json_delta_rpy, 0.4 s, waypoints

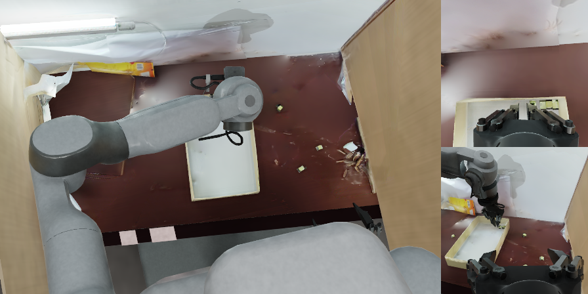R 125 -219 222, 85 13 -51, 14 -99 -2, 89. L 452 -69 19, 29 5 -96, -18 -98 -10, 15. Camera 123 16 1340, 16 -4 -99, -23 -97 0

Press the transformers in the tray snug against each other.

{"right": {"position": {"x": 0.5, "y": -0.2, "z": 0.4}, "rotation": {"roll": -0.1, "pitch": 0.2, "yaw": -0.1}}, "left": {"position": {"x": -0.7, "y": -10.1, "z": 0.1}, "rotation": {"roll": 0.1, "pitch": -0.2, "yaw": -0.1}, "grip": 0.17}}
